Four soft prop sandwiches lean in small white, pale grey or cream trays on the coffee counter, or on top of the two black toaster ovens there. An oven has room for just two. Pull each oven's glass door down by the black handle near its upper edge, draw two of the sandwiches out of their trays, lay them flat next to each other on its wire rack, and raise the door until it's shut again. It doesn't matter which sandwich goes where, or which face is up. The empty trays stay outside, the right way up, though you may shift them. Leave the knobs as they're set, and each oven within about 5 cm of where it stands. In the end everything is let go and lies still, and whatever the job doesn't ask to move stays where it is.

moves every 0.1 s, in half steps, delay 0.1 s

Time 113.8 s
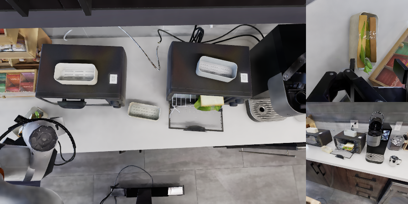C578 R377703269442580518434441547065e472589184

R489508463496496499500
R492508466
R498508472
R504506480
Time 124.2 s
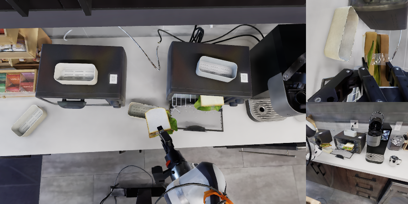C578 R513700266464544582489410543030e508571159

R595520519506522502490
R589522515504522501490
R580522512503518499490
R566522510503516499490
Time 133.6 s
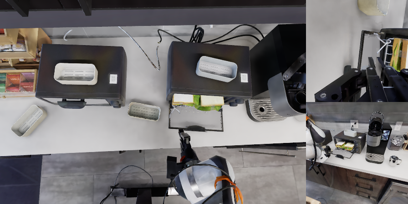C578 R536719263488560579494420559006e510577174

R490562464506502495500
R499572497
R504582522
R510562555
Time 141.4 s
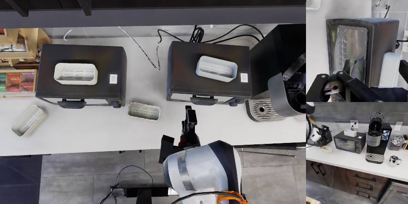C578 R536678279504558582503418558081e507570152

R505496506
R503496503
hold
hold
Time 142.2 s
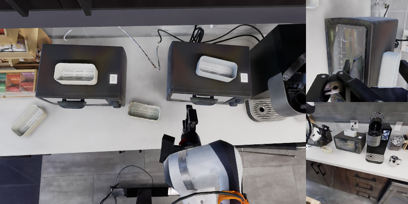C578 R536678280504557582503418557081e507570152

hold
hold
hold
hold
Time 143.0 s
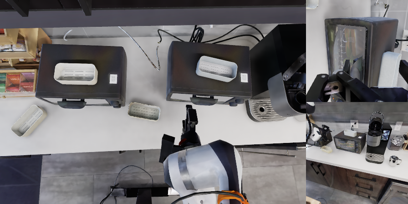C578 R536678280504557582503418557081e507570152

done
